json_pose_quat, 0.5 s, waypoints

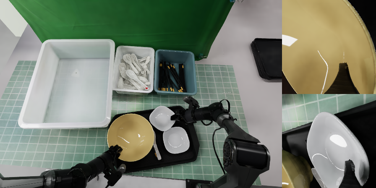R 321 -193 44, 3 64 -77, -8 -76 -64, 29. L 133 80 75, 44 -37 -82, -61 54 -58, 37. Camera 63 -19 845, 44 1 -90, 6 -100 2
{"right": {"position": [0.321, -0.193, 0.044], "rotation": [0.342, -0.939, 0.041, 0.000], "gripper": 0.029}, "left": {"position": [0.133, 0.080, 0.075], "rotation": [0.130, -0.393, 0.869, -0.272], "gripper": 0.037}}

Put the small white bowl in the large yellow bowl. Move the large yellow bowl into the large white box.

{"right": {"position": [0.319, -0.192, 0.042], "rotation": [0.340, -0.939, 0.039, 0.001], "gripper": 0.028}, "left": {"position": [0.133, 0.085, 0.071], "rotation": [0.131, -0.399, 0.866, -0.271], "gripper": 0.036}}
